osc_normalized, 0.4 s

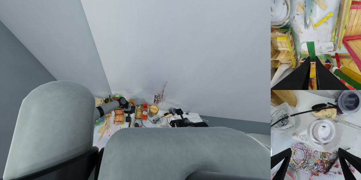R 304 -278 145, 44 8 -89, 17 -98 0, 89. L 431 111 94, 22 0 -98, 7 100 1, 9. Base. Camera 65 59 788, 69 0 -72, 0 -100 0

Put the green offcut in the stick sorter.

[0.000, 0.000, 0.000, 0.000, 0.000, 0.000, -0.99, 0.148, -0.296, 0.074, 0.003, 0.038, -0.034, 0.87, 0.000, 0.000, 0.000]
